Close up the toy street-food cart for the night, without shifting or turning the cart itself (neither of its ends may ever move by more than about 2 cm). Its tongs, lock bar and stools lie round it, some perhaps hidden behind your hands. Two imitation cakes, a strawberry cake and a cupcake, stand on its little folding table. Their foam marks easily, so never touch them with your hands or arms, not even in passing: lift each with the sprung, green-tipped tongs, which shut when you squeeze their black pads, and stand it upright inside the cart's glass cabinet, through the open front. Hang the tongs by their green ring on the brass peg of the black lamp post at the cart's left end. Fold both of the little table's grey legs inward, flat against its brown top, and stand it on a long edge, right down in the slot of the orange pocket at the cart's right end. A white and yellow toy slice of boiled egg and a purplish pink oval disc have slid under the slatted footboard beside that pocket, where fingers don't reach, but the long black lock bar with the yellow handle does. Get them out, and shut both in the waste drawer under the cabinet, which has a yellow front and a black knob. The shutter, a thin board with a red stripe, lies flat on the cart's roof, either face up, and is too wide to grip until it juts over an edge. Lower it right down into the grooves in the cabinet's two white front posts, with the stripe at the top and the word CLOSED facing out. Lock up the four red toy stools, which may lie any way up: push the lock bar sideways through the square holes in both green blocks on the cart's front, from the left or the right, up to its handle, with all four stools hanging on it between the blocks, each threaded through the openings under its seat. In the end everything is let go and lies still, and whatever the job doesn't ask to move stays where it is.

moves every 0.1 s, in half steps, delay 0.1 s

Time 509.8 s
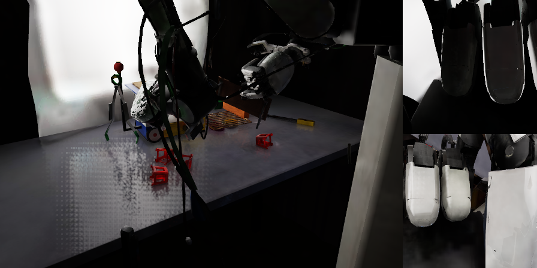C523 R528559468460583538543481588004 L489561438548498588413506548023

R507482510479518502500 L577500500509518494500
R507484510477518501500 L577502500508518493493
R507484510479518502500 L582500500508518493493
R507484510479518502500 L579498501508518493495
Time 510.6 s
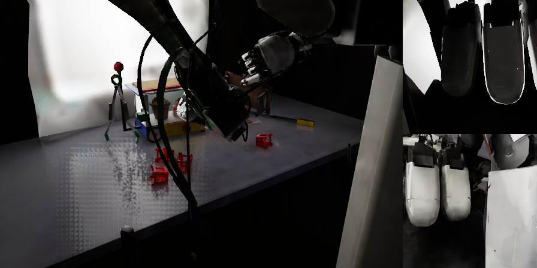C523 R531553472466592521563506577004 L518560438569486571429502570008

R505494504488508499500 L542500501505508494494
R503492502490508500500 L539498501505508496494
R503490502490508503500 L539496504505508496500
R503492502492506501500 L532498504504506495500
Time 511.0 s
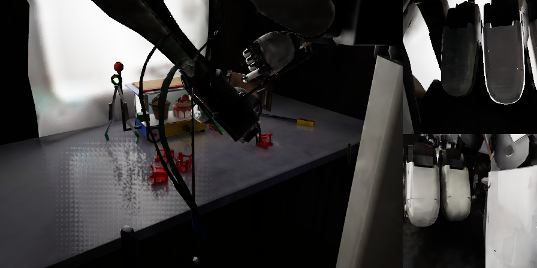C523 R531552472467593515568512572004 L526560438574483566434501575000

R504496501493506500500 L528496503504506495500
R502496501494504501500 L522496501504506498500
R501496498494504501500 L518498503
R501496498494504501500 L518500503503504500500
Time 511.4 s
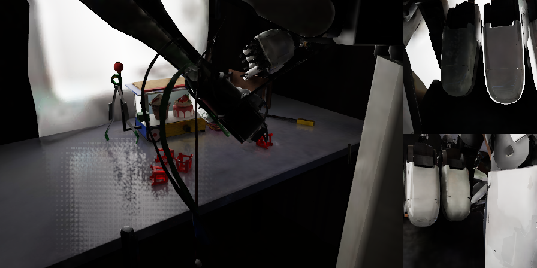C523 R532551473467594512571516569004 L531560438576481562437501577000

R503496500 L518498503
R501496498496502499500 L516498502502504497500
R502498497 L510498503
R500496497 L503498502
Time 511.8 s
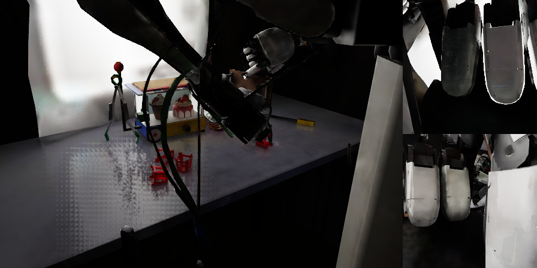C523 R532551474468594510572517567004 L533559438577480560439500579000

R500498497
R498498496
hold
R500498497
